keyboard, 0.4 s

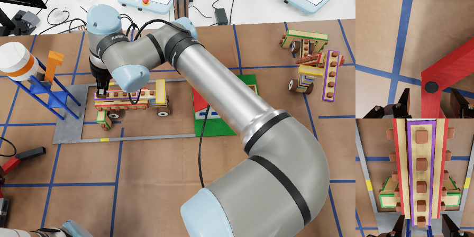R -290 663 410, -34 94 0, 2 0 -100, 47. L -690 796 122, -3 97 -23, 97 8 22, 54. Camera 828, -5 91 41, 100 5 0

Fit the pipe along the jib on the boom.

L> x40
